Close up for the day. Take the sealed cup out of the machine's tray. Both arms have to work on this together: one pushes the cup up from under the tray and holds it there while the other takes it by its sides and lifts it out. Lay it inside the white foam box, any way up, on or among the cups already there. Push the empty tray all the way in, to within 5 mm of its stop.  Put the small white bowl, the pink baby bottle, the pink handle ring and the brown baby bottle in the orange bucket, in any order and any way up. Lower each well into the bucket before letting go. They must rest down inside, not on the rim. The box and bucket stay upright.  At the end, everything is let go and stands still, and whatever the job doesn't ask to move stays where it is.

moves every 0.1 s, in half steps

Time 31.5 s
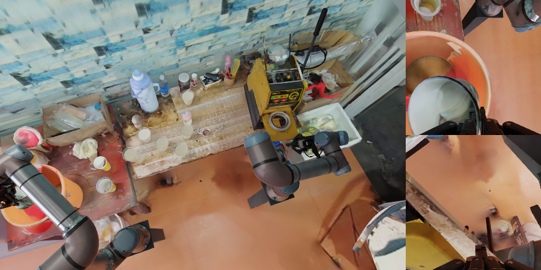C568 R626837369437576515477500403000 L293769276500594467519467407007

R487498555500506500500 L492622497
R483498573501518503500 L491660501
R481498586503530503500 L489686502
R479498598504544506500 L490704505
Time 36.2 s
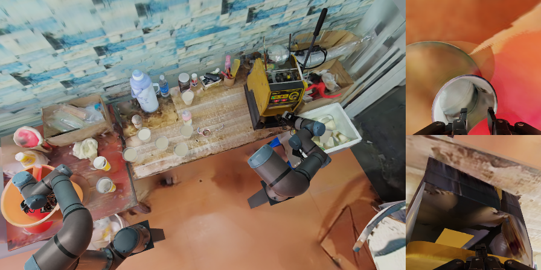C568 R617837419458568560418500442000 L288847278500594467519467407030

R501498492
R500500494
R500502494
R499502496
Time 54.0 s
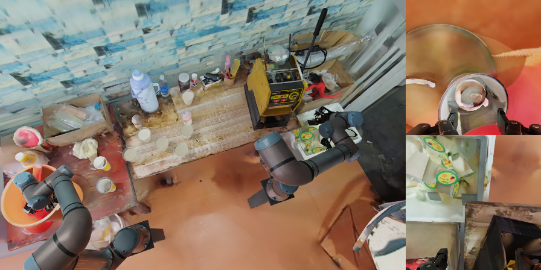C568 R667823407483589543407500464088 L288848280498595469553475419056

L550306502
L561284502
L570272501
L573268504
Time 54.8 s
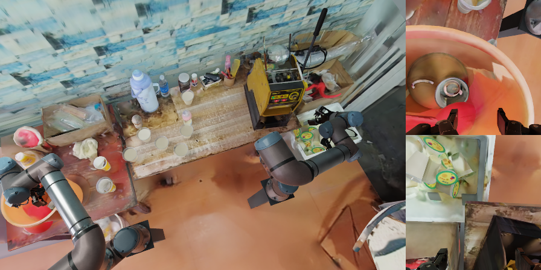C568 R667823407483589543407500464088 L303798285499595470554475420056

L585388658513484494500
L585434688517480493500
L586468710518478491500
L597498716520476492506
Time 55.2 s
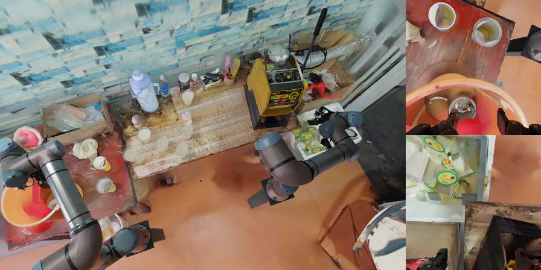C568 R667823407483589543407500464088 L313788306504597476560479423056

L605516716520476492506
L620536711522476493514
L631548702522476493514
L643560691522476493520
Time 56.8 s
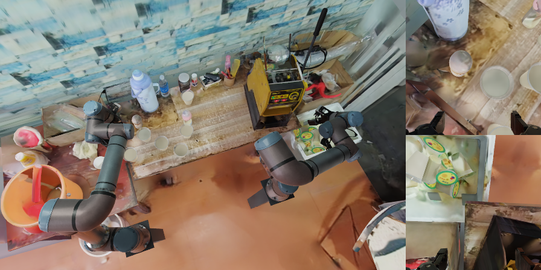C568 R667823407483589543407500464088 L382820394514598515584496447088

L547590671520482498500
L519576648517484500500
L502564623513488500500
L496542583508492501500
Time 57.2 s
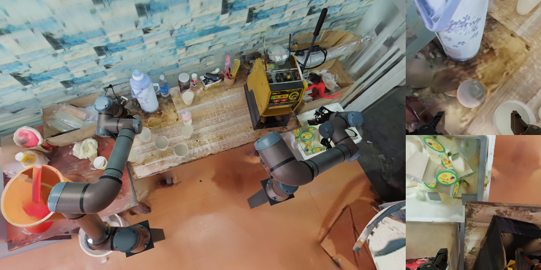C568 R667823407483589543407500464088 L386829410513597522588499452088

L494526553506494500500
L497512528
L497506516
L497502508
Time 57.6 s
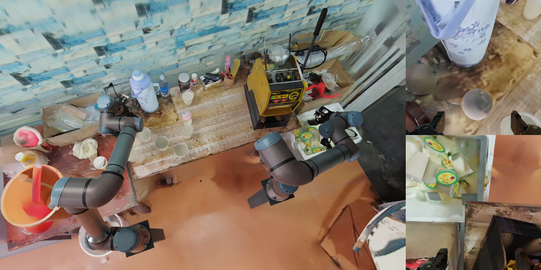C568 R667823407483589543407500464088 L386832416513596524589500454088

L496500505
L497498503
L497498501
L497498501
L497498501
L497498501
L497498501
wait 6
L498516499
L498532499
L499558502
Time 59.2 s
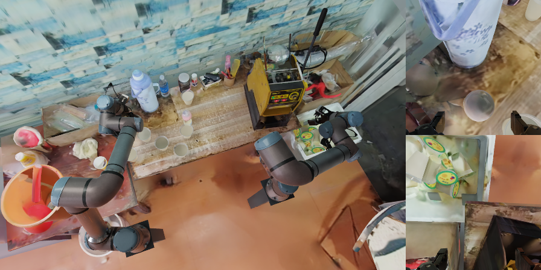C568 R667823407483589543407500464088 L386833417513596525589500454088

L502584507
L506596513
L511604518
L512600519
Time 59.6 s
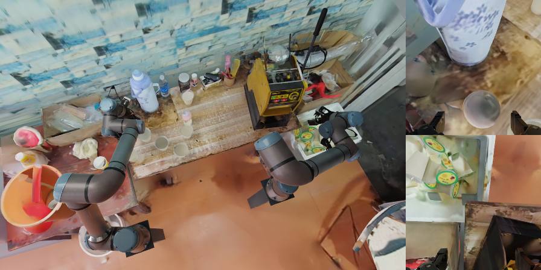C568 R667823407483589543407500464088 L386843419513596525589500454088

L515594518
L512580515
L511570512
L508550507
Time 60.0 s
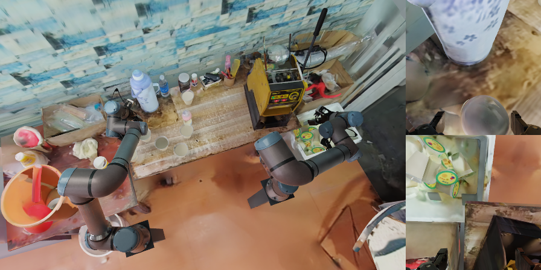C568 R667823407483589543407500464088 L387853421513596525589500454088

L507534505
L504520501497502501460
L503512499497502501460
L503508499498502499460
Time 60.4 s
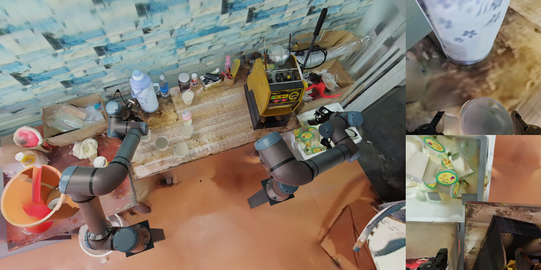C568 R667823407483589543407500464088 L387856422513596525589500454088

L503506499
L503504499498500499460
L503504499500500500476
L503504497498500499479
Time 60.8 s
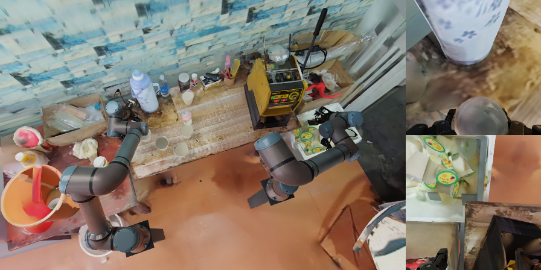C568 R667823407483589543407500464088 L387856422513596525589500454061

L503504497498500499479
L503504497500500500479
L501504496
L498486493
L498466489
L486426472
L476390458498502499490
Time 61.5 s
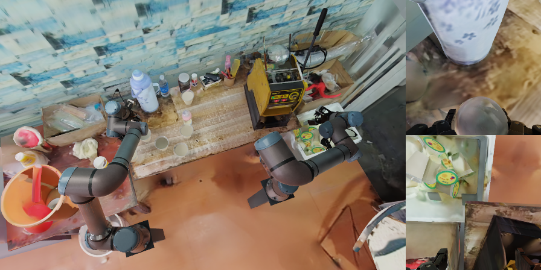C568 R667823407483589543407500464088 L387852420513596525589500454061

L453372429499508502490
L433362405499512502490
L412358381499516502490
L398360361499518502490
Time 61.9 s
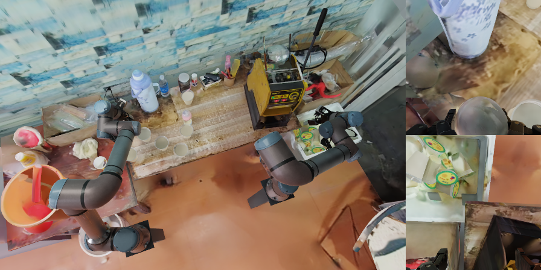C568 R667823407483589543407500464088 L379836411513596524587501450061

L389360349500520500490
L383360343500522500490
L382360339500522500490
L380360338501522503490
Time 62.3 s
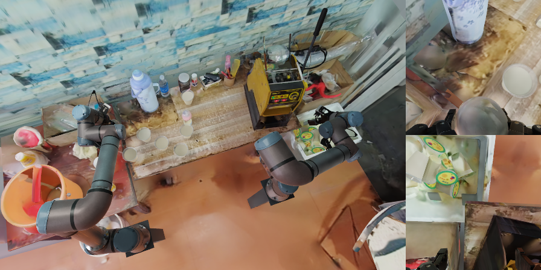C568 R667823407483589543407500464088 L365818393515596523582501443061

L380360338501522503490
L380360338501522503490
L380360338502522501490
L380356338502522501490
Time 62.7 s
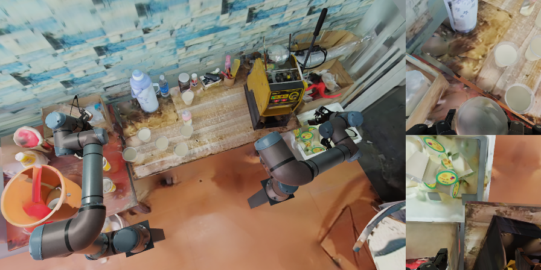C568 R667823407483589543407500464088 L350801374516596522577502436061

L380356338502524501490
L380356338502524501490
L382360334502524501490
L383366330502522501490
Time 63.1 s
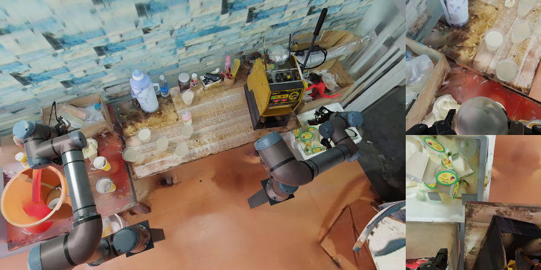C568 R667823407483589543407500464088 L337786357517596522571503430061

L390382318502522501490
L394398305502524501490
L406424290502524501490
L416446278502524501490
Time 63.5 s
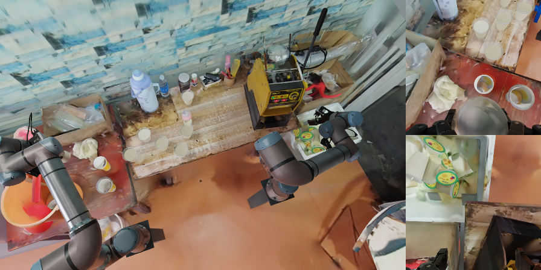C568 R667823407483589543407500464088 L322772332519596520563504423061

L429468283502522501490
L439482291502520501490
L455490326502516501490
L465496357500514500490
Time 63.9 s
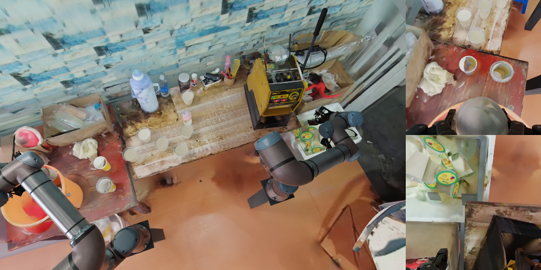C568 R667823407483589543407500464088 L314769309520596520557505418061

L480500404500510500490
L489502441500506500490
L496502469
L499502485
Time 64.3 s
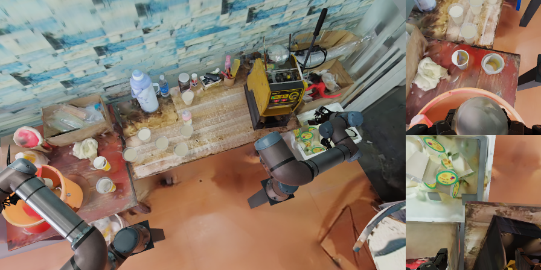C568 R667823407483589543407500464088 L311768298520596519554506416061

L501502492
L501502496
L501502496
L503502499
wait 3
L498520499
L496538499
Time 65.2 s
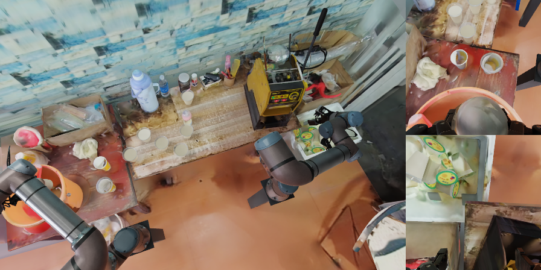C568 R667823407483589543407500464088 L311769298520596519554505416061

L489578501
L485614501498500499490
L479650505
L474676508
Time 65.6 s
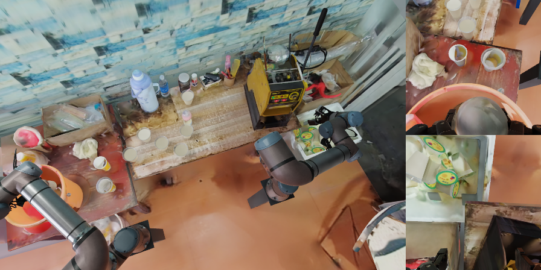C568 R667823407483589543407500464088 L310781298521596519554505416061

L471692511
L470702513
L469706515
L469708515
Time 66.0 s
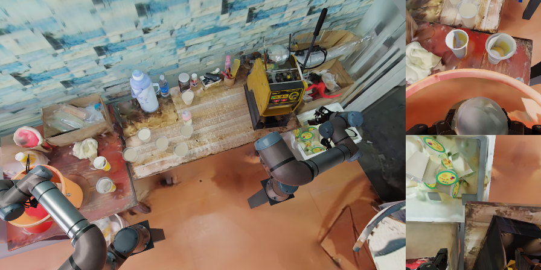C568 R667823407483589543407500464088 L306805299521596518554504416061

L470700513
L473692512
L477670505
L483652500
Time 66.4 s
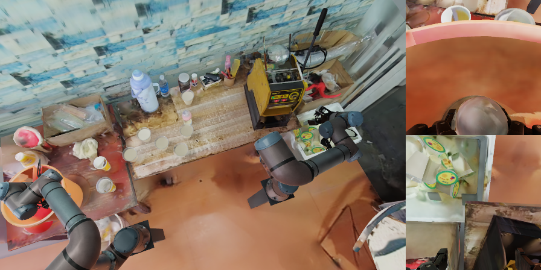C568 R667823407483589543407500464088 L303828301521596518554504416061

L487632495
L489620494
L491598495
L495582496
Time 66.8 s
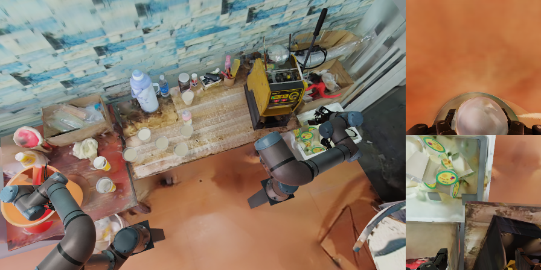C568 R667823407483589543407500464088 L301842300521596518554504416061

L497556497
L498534499
L498520499500500500515
L498510499500500500515
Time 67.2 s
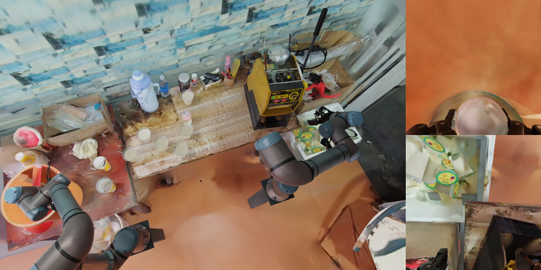C568 R667823407483589543407500464088 L301847300521596518554504416061

L498506499500500500515
L500504500500500500515
L500502500500500500515
hold
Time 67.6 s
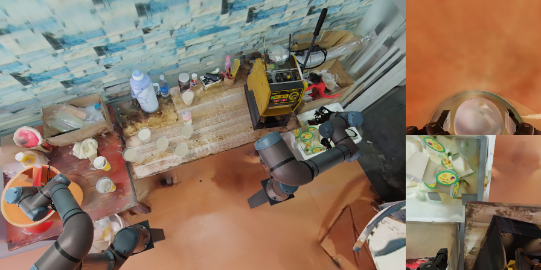C568 R667823407483589543407500464088 L301848300521596518554504416076

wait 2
L499482502
L499464502
L504420499
L507380498
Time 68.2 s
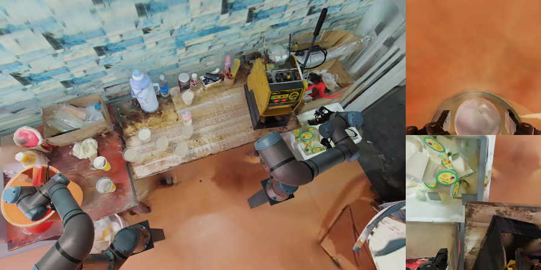C568 R667823407483589543407500464088 L301846300521596518554504416076

L517336495
L523304493
L530282492
L535268491
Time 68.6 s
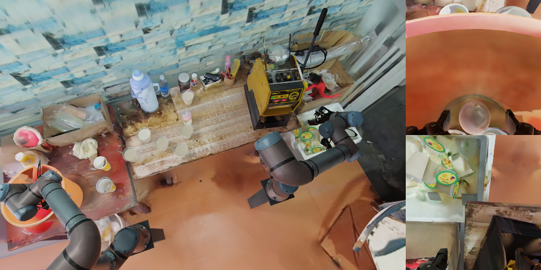C568 R667823407483589543407500464088 L303823299521596518554504416076

L540274495
L542282500499502502500
L560316529499510504500
L575346558498518506500
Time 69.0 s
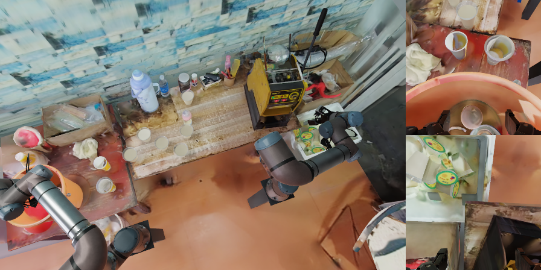C568 R667823407483589543407500464088 L309797300521596517553504415076

L597396593495530507500
L614434622495538509500
L636470638496544511500
L654494649496548511500
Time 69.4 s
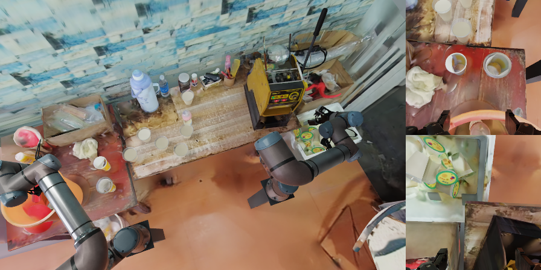C568 R667823407483589543407500464088 L321788313520597513540504408076

L671514648497552514500
L682526646497552514500
L690534642497554514505
L694538637499554515505
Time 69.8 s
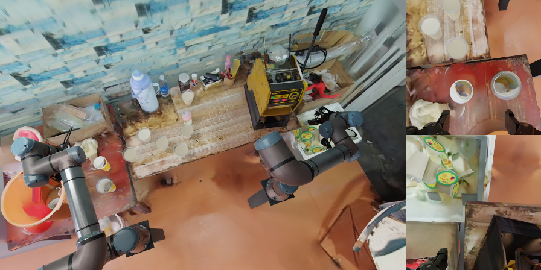C568 R667823407483589543407500464088 L342790331516598507519504402076

L696540636499554515507
L697540634499554515507
L697542634499554515507
L697542634499554515500
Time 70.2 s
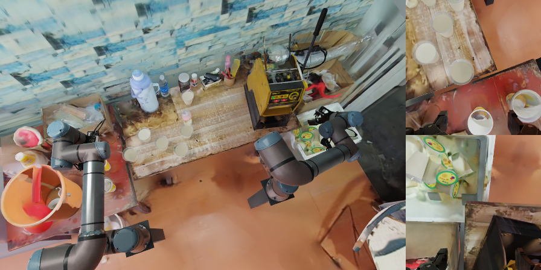C568 R667823407483589543407500464088 L365795348511599504496504400082

L697542634499554515505
L698540636499554515500
L698540638502554513500
L698540638502554513500
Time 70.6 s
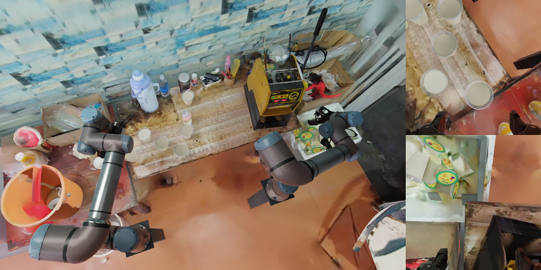C568 R667823407483589543407500464088 L389800364506600501473503404086

L698540638504554512500
L698540636506554513500
L698540636506554513500
L700540637509554511500
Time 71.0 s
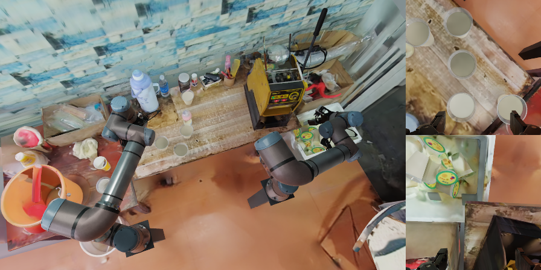C568 R667823407483589543407500464088 L409805378502600502455502411086

L700542639509554511500
L700542639509554511500
L698542638509554511500
L698542638509556511500
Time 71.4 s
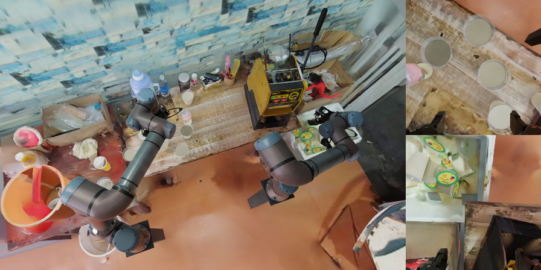C568 R667823407483589543407500464088 L435810397497600506434502425086

L698542636509556511500
L698542636509556511500
L683538625509550511500
L666536613507546509500
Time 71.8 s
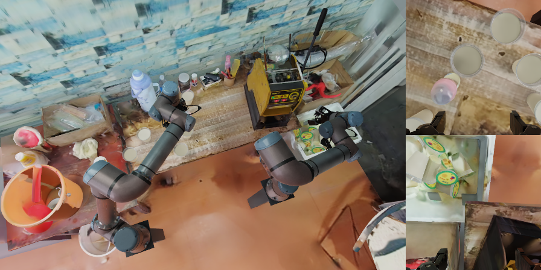C568 R667823407483589543407500464088 L458815414494599511418501442086

L631550592506540508500
L600564573506538506500
L565574550506532506500
L539578533505526504500
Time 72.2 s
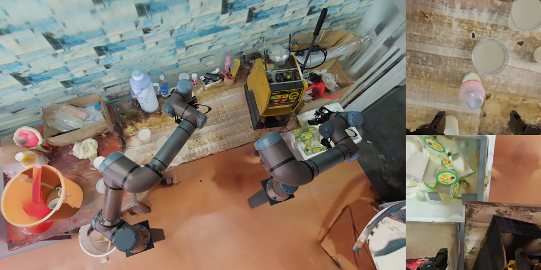C568 R667823407483589543407500464088 L471822423493599514410500456086

L521560518503518503500
L510542508502512501500
L505524504502506501500
L504512501
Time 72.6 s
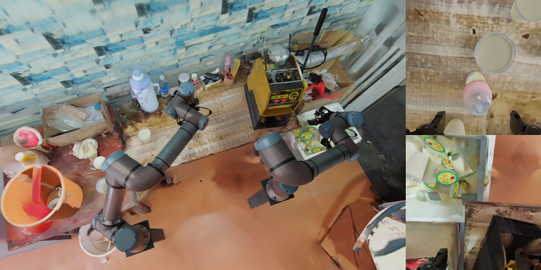C568 R667823407483589543407500464088 L473828425493599516408500461086

L502506501
L502504501
hold
hold
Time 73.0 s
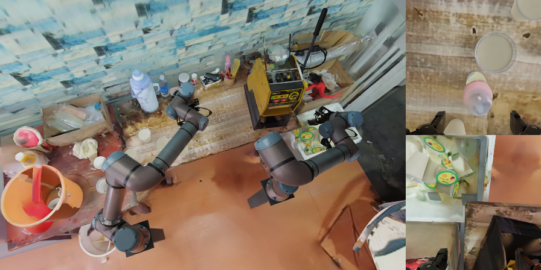C568 R667823407483589543407500464088 L473829425493598516408500462086

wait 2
L500514500
L497530501
L494558504
L491582507
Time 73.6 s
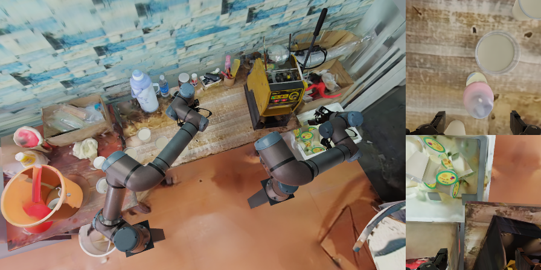C568 R667823407483589543407500464088 L473832425493598516408500462086

L490596511
L488604515
L490600516
L491592514
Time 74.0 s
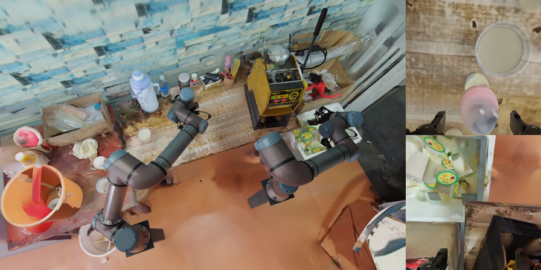C568 R667823407483589543407500464088 L472843427493598516408500462086

L492578512
L492566510
L495546509
L496530505
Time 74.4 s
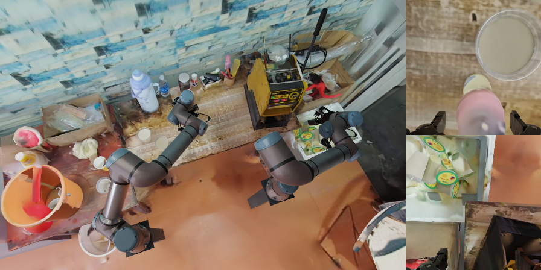C568 R667823407483589543407500464088 L472852428493598516408500462086

L497516503500500500460
L497510501500500500460
L497504501500500500460
L497504501
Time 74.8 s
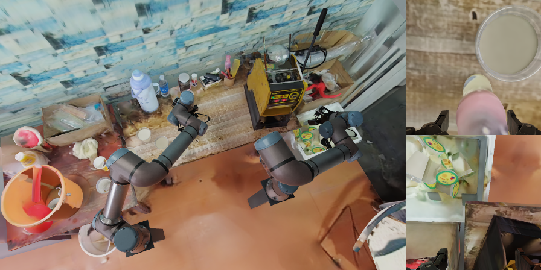C568 R667823407483589543407500464088 L472853428493598516408500462071

L497502501498500499464
L497502501498500499480
L498502499498500499480
L498502499498500499481
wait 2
L498484499
L498464499
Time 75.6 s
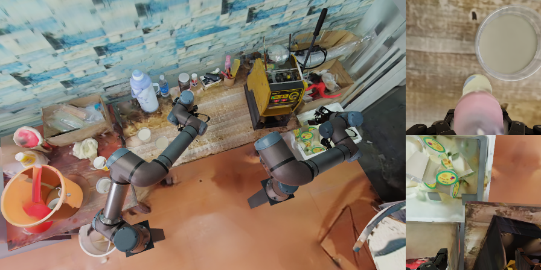C568 R667823407483589543407500464088 L472853428494599516407500462062

L498420499
L497376501
L496328501502498501490
L492296497
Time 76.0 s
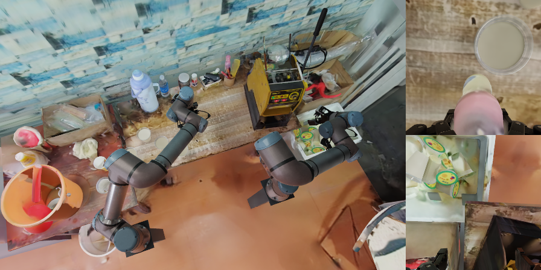C568 R667823407483589543407500464088 L472844428493599515407500462062

L470282481502486501490
L449278463500474500490
L412302436500454500490
L378328411500438500490
